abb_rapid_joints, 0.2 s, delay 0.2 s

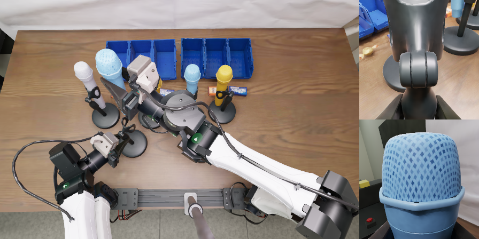R joints 55 85 60 35 -1 11, 278 146 409, 56 81 18, 83 -54 -17, 38. L joints 28 34 8 -23 61 47, 201 192 128, 70 -61 -37, -66 -75 -1, 25. Camera 57 -4 791, 30 1 -95, 0 -100 -1
T_ROB_R: MoveAbsJ [54.7,84.6,59.9,35.4,-0.8,10.6], vmax, fine, tool0;
T_ROB_R: g_MoveTo 38.3;
T_ROB_L: MoveAbsJ [28.1,34.2,8.0,-23.3,60.9,46.6], vmax, fine, tool0;
T_ROB_L: g_MoveTo 25.0;

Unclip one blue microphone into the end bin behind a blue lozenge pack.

T_ROB_R: MoveAbsJ [52.9,86.8,64.8,31.0,-1.0,10.5], vmax, fine, tool0;
T_ROB_R: g_MoveTo 0.0;
T_ROB_L: g_MoveTo 0.0;
